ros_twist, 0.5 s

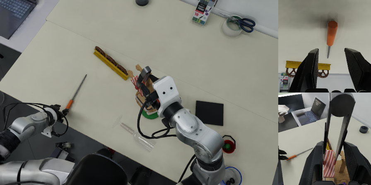R 315 26 376, 47 84 -26, 87 -49 -2, 26. L 177 324 50, 57 5 -82, -8 100 0, 34. Camera 106 -58 940, 29 14 -95, 45 -89 0

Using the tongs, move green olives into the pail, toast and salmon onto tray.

right_twist: {linear: {x: -0.006, y: -0.017, z: -0.046}, angular: {x: -0.13, y: 0.04, z: 0.06}}
right_gripper: {position: 0.016}
left_twist: {linear: {x: 0.000, y: 0.001, z: 0.000}, angular: {x: 0.00, y: 0.00, z: 0.00}}
left_gripper: {position: 0.034}
